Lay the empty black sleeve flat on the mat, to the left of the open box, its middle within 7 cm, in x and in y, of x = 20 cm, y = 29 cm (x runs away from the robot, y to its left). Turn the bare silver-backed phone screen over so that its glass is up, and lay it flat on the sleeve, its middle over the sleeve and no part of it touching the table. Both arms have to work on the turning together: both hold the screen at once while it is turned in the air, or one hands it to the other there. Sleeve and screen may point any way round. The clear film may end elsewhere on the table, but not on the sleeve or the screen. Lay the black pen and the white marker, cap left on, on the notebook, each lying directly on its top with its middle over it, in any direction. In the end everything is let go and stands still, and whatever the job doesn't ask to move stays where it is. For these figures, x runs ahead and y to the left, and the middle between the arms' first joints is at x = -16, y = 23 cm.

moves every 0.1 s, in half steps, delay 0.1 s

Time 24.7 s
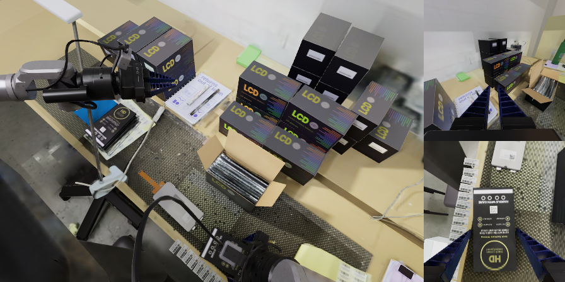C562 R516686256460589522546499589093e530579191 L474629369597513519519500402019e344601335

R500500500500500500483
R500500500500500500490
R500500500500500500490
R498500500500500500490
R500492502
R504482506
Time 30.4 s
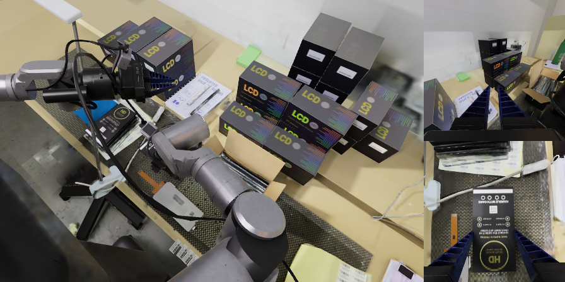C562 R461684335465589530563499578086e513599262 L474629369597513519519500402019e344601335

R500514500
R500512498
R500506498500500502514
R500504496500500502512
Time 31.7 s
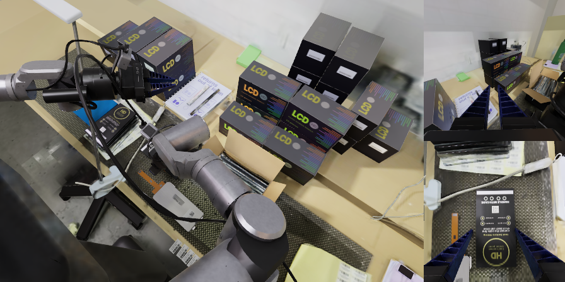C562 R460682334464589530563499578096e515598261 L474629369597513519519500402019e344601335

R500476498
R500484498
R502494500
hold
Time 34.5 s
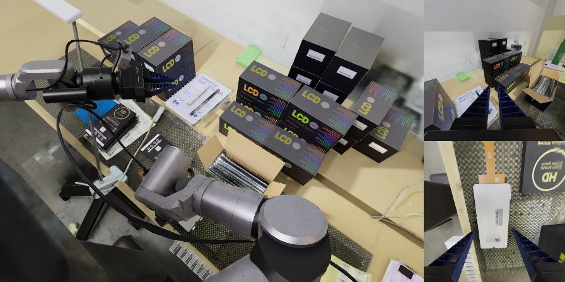C562 R476685291493600507565499576086e525585256 L474629369597513519519500402019e344601335

R498516500e494502506
R498510498500500500482e496500506
R500502500500500500482
R498500500500500500489
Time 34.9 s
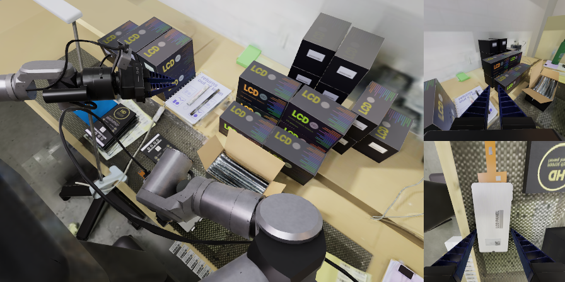C562 R475687291493600507565499576073e525585256 L474629369597513519519500402019e344601335

R498500500500500500495
R500500500500500500495
R500500502500500500495
R502488500500500500505
R502478500
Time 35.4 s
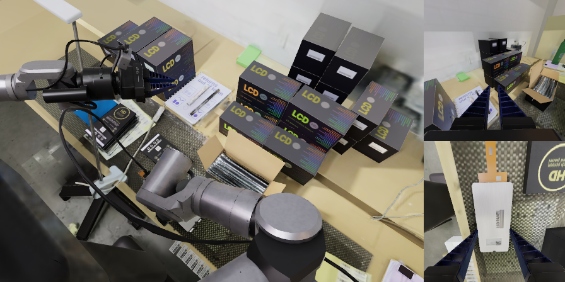C562 R475686291493600506565500576073e525585256 L474629369597513519519500402019e344601335

R502472500
R500472498
R502472498
R502472498
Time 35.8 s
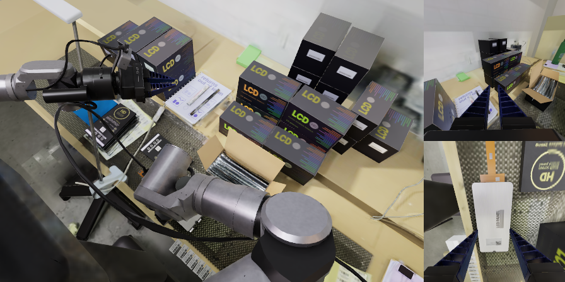C562 R476681290493600506565500576073e526582256 L474629369597513519519500402019e344601335

R502482500
R500494500
hold
hold
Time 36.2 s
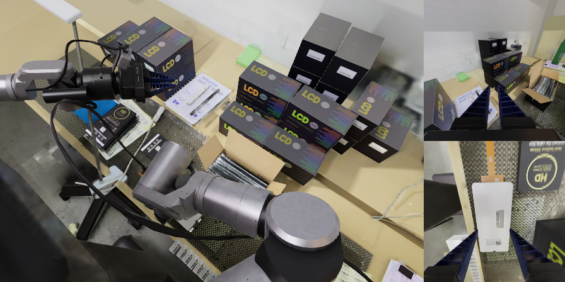C562 R476679290493600507565500576073e528580255 L474629369597513519519500402019e344601335

R498490506507500508500 L501500488500506498540
R499480512513500517500 L502500476498512496540
R501476514518500521500 L500500474500512496540
R499476514518500521500 L500500474500512498535
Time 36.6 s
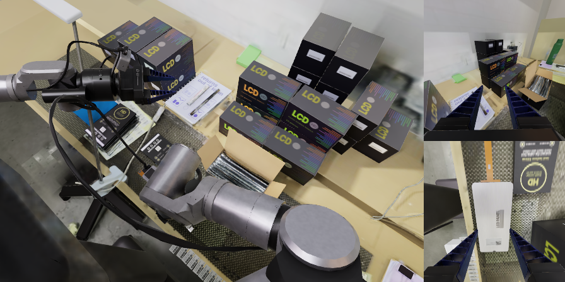C562 R477675293484598515565499576073e531578249 L474628365599510512513499401064e344601335

R497476512515500519500 L502500472500514498523
R497476514515500519500 L502502472500514496510
R497476514516500521500 L500502474500514496500
R499476514516500521500 L500502474500514498500
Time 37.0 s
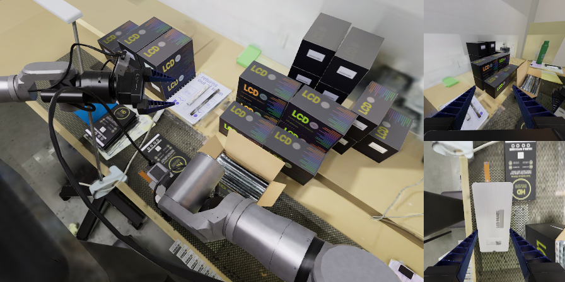C562 R476670296471592526564499576073e535575238 L474628359600508502502498400087e344601335

R501476514516500521500 L500500474500514498500
R499476514516500521500 L502500472500514498500
R503478516515502519500 L502500474500514498500
R503478516517502519500 L502500472500514496500
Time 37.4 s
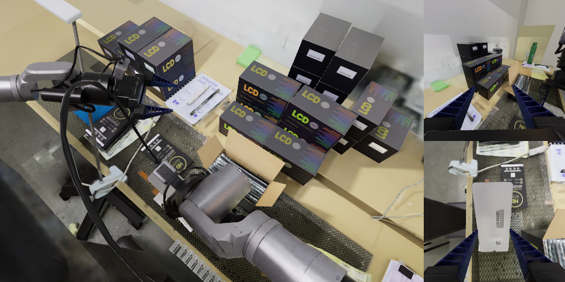C562 R476665299457583535564500577073e538572228 L475628353599506492492497400087e345602336

R503476516517502519500 L500502474500514496500
R503476516515502519500 L502502472500514496500
R505476518515502519500 L502500474500514498500
R507478518516502521500 L502500472500514498500
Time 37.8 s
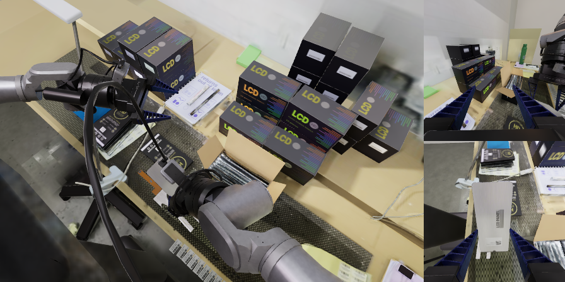C562 R476659302446572545564500577073e538572221 L475628347598503482482497402087e347603336

R507478516516502521500 L502500472500514496500
R507478518515502519500 L502500472500514496500
R507478518515502519500 L502500472500514498500
R507478516515502519500 L502500472500514498500
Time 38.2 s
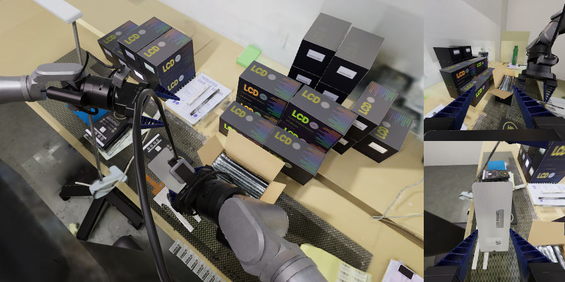C562 R477654305437557552563499578073e537577214 L475628341596501472472497404087e349603337

R505478516515502519500 L502502472500514496500
R503478516516502521500 L502502472500514496500
R505478516516502521500 L502500474500514498500
R505478516513502519500 L502500472500514498500
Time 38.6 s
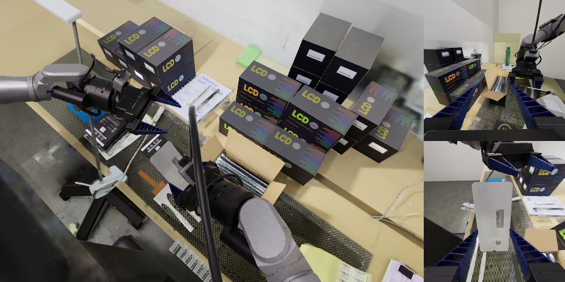C562 R477649308430541558563499578073e534586209 L475628335593498462462497407087e352604338

R505478516513502519500 L502500472500514496500
R505478516515502519500 L502500472500514496500
R507490510509502513500 L501500486500508498500
R505490508507502512500 L501500486500506498500
